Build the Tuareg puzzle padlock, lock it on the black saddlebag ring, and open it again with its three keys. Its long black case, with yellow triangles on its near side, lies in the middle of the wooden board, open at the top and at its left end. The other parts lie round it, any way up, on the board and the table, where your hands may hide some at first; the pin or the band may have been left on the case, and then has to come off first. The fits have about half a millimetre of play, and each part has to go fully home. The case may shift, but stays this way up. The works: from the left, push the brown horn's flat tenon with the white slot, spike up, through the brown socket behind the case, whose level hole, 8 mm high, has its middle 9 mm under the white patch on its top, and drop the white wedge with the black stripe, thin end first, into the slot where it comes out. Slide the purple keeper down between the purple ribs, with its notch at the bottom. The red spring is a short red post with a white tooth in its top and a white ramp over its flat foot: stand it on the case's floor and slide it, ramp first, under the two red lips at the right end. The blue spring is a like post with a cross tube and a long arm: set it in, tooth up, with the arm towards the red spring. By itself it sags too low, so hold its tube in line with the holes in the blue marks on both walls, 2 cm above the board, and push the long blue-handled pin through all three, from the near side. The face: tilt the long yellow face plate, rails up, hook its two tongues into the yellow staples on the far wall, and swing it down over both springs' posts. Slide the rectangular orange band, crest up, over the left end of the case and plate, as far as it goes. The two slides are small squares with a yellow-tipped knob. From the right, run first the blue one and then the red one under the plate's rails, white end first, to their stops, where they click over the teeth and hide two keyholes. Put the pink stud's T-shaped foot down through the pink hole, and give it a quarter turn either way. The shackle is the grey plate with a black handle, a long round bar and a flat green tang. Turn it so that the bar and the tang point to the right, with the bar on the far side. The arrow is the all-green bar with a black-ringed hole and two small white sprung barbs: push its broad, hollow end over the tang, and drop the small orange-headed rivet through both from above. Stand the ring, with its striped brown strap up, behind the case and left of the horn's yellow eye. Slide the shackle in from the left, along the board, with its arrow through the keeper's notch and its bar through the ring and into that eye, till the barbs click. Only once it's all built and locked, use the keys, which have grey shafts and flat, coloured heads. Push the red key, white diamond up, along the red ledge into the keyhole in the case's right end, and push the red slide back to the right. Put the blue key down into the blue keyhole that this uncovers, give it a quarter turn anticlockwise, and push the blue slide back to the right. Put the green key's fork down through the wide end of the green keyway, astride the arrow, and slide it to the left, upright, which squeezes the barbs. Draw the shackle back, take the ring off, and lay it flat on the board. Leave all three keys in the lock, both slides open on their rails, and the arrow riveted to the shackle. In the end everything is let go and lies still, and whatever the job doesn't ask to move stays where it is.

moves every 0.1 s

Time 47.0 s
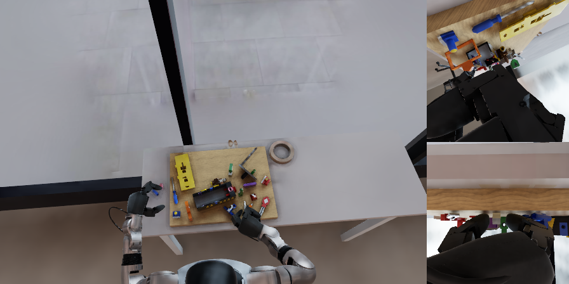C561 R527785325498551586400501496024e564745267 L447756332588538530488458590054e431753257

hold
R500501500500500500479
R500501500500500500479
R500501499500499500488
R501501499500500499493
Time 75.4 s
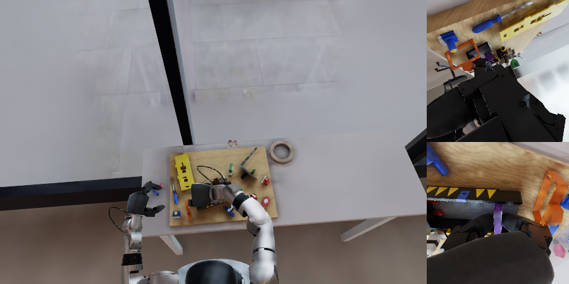C561 R484778337498596527406507466010e531731302 L447756332588538530488458590055e431753257

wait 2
R500503499
R500506499
R500507499
R500507499
R500505499
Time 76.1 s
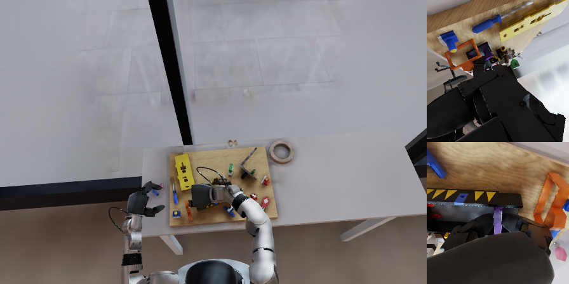C561 R483780337498596527406507466010e530732302 L447756332588538530488458590055e431753257

R500503499
hold
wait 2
R500502499
R500503499
R500503500
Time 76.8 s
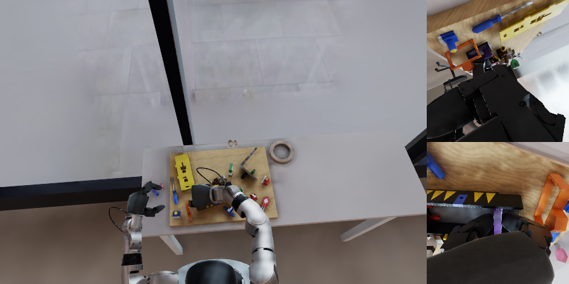C561 R483780337497596527406507466010e530732302 L447756332588538530488458590055e431753257

R500502500
R501502500
hold
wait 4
R500501500501500499516
R500500501500500499516
